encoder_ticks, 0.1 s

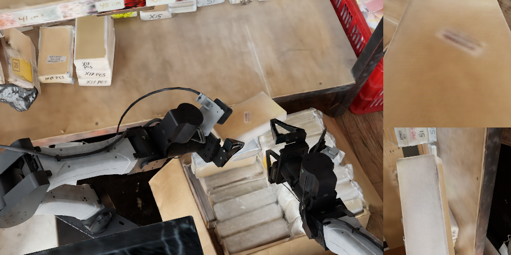R joints 45 96 45 31 -4 95, 331 25 372, 62 71 -33, -30 -17 -94, 97. L joints -32 65 31 3 2 -16, 297 129 365, 71 -48 -53, -41 -88 25, 93. Camera -119 -2 1261, 39 21 -90, 47 -88 0
2560,3140,2564,2405,2007,3134,97,1686,2793,2401,2080,2068,1866,93

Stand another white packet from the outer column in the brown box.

2548,3229,2653,2426,1853,3091,98,1686,2793,2401,2080,2070,1866,71
